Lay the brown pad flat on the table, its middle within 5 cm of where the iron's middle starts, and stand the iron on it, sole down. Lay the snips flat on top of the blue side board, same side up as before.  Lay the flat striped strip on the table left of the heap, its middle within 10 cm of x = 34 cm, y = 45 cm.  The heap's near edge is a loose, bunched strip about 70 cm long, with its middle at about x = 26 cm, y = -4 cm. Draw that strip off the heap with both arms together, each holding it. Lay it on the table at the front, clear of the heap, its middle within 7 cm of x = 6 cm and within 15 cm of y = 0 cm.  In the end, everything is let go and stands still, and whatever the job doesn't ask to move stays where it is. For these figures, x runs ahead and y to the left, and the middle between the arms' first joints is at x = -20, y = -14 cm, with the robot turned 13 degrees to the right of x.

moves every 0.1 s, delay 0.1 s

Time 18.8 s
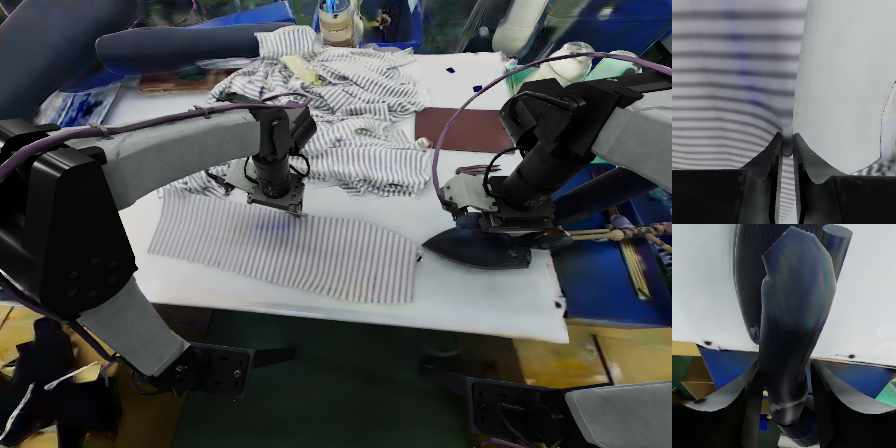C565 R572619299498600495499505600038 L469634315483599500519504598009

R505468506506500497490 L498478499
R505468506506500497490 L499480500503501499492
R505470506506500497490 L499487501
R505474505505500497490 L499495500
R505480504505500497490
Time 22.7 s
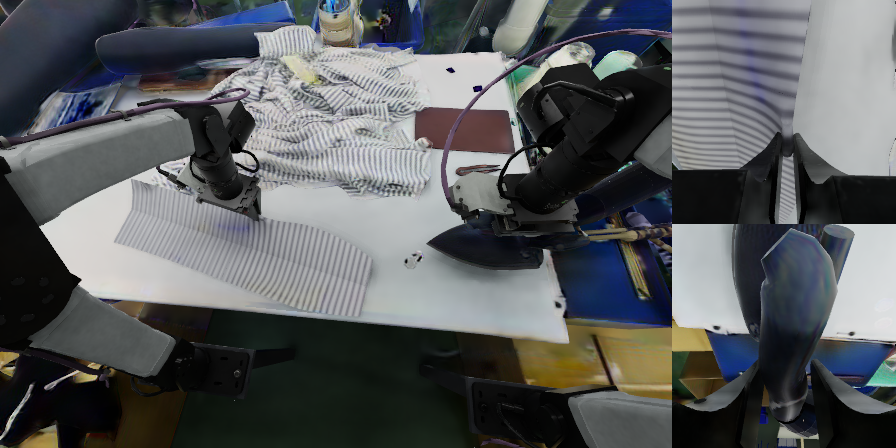C565 R572611295501600501500499600038 L446631313483599500530505595009

R499507473 L459489502504511498492
R499506477497501500490 L466489503504508498492
R499507477497501500490 L468489504505509498492
R500507477497501500490 L468489506505511498492
R500508473497501500490 L461489506505512498492
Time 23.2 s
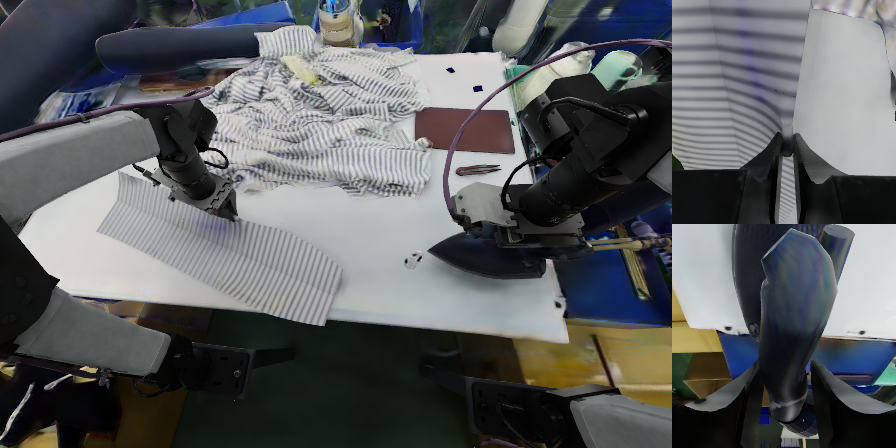C565 R572611290501600502501498600038 L431631313484599501538506592009

R500508476496501500490 L469489506505509498492
R499509476496501500490 L471489508505511498492
R499509475496501500490 L470489511505513498492
R499510472496501500490 L463489514505515497492
R500510476496501500490 L470489515505511498492
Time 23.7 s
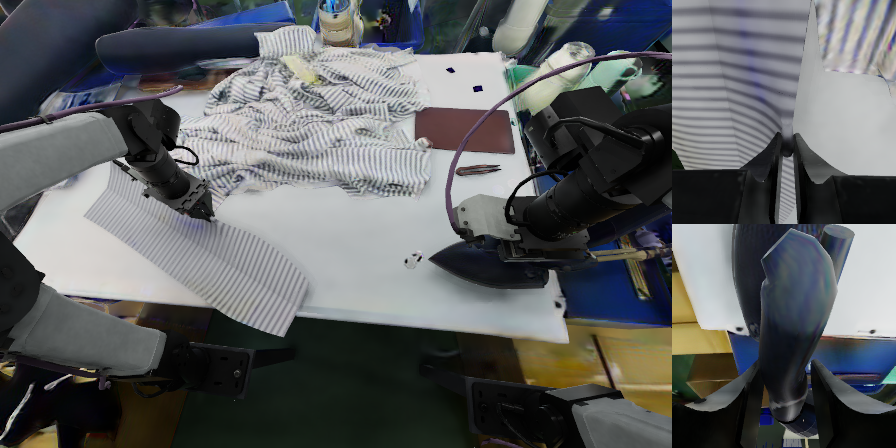C565 R572610285500600503502497600038 L418631313484599502547506588009

R500510476496501499490 L471490519505513498492
R500511475495501499490 L470493521504515497492
R500512472495501499490 L463495523504517497492
R501511476495501499490 L469494519504512498492
R502512475495502499490 L471494520504515498492
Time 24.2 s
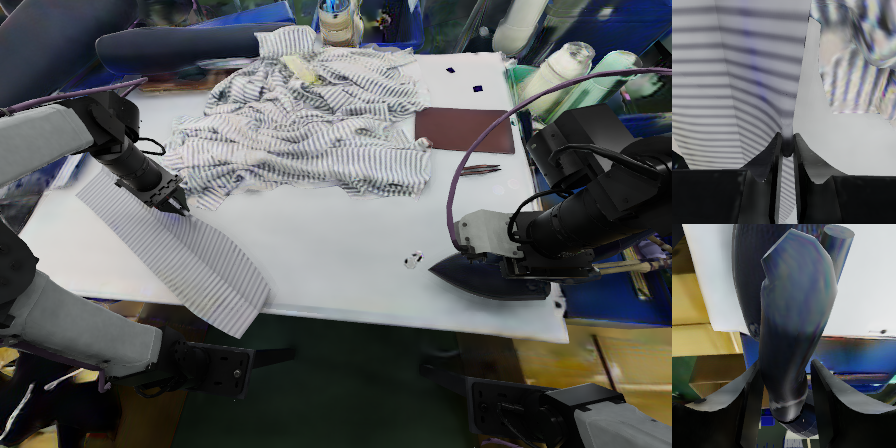C565 R571610280500600504502496600038 L402630317485599504559505581009

R501513474495502499490 L471494522504518497492
R501514472494502499490 L468494524504519497492
R501516474494501499490 L462494522503520498492
R502517478494501499490 L461494522503522498492
R502517480494501499490 L467494520503520498492
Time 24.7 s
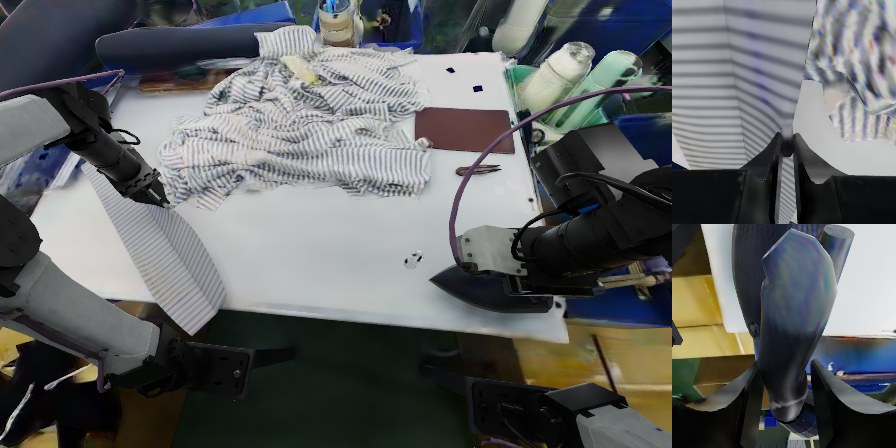C565 R571611274500600505503495600038 L389630325488599508575504567009

R501519484494501499490 L464495518502521498492
R501520487494501499490 L462495516502522498492
R501519489495501499490 L467495515502519498492
R501521491496501499490 L465496514502521498492
R501522492496501499490 L464496514501523498492
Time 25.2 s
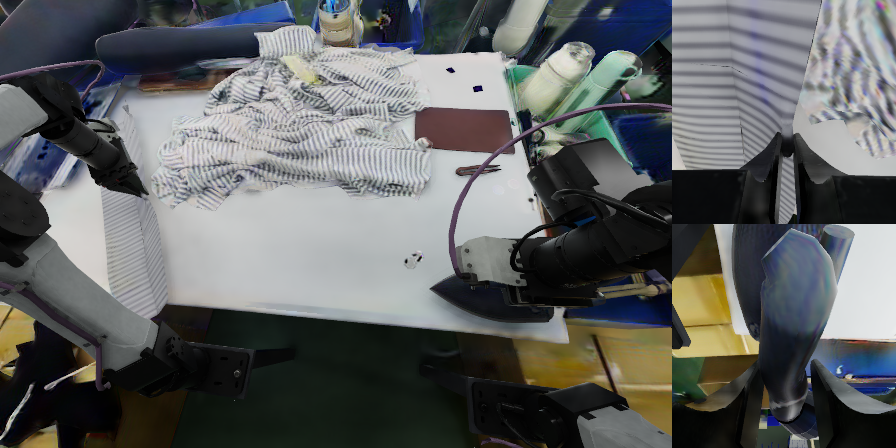C565 R571613272500600503503497600038 L376630331491599511588503547009

R500520493496501499490 L472497512501518498492
R501519493496500499490 L472498509501519497492
R501519493496500499490 L474499507500522496492
R501520493496500499490 L471505510501524496492
R501520492495500499490 L474510507500523496492
